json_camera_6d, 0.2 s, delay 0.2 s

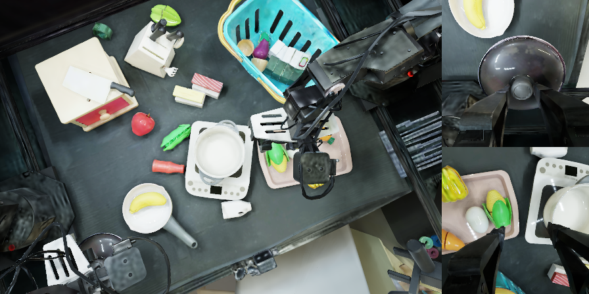R 111 2 571, -13 45 88, -98 6 -17, 48. L -228 223 521, -1 12 99, 41 91 -10, 26. Camera 714, 1 -12 -99
{"right": {"position": [0.111, 0.002, 0.571], "rotation": [0.126, 0.889, -0.441, -0.984, 0.056, -0.168], "gripper": 0.048}, "left": {"position": [-0.228, 0.223, 0.521], "rotation": [0.913, -0.404, 0.058, 0.408, 0.907, -0.103], "gripper": 0.026}}

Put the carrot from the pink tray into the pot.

{"right": {"position": [0.159, -0.013, 0.585], "rotation": [0.394, 0.869, -0.301, -0.919, 0.365, -0.148], "gripper": 0.049}, "left": {"position": [-0.228, 0.223, 0.521], "rotation": [0.913, -0.404, 0.058, 0.408, 0.907, -0.103], "gripper": 0.000}}
